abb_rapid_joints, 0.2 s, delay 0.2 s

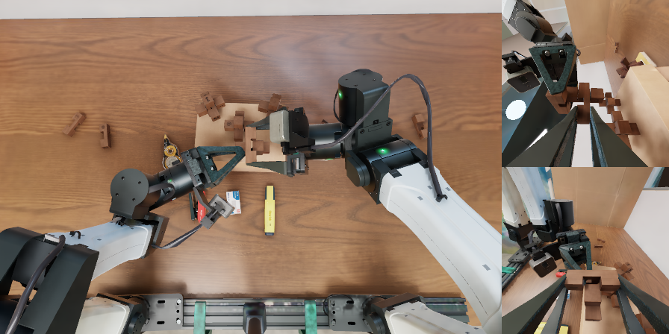R joints 18 91 55 -5 -66 -46, 304 3 227, 3 96 -26, 99 1 15, 61. L joints -18 100 20 84 49 91, 301 32 193, 42 -91 4, 11 0 -99, 17. Camera 145 4 705, 25 1 -97, 0 -100 -1
T_ROB_R: MoveAbsJ [17.8,91.0,55.2,-4.7,-66.1,-46.2], vmax, fine, tool0;
T_ROB_R: g_MoveTo 60.8;
T_ROB_L: MoveAbsJ [-18.4,99.9,20.4,83.9,48.9,91.4], vmax, fine, tool0;
T_ROB_L: g_MoveTo 17.4;

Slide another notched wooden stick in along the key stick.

T_ROB_R: MoveAbsJ [17.0,92.5,55.1,-4.5,-66.8,-46.8], vmax, fine, tool0;
T_ROB_R: g_MoveTo 19.7;
T_ROB_L: g_MoveTo 0.0;
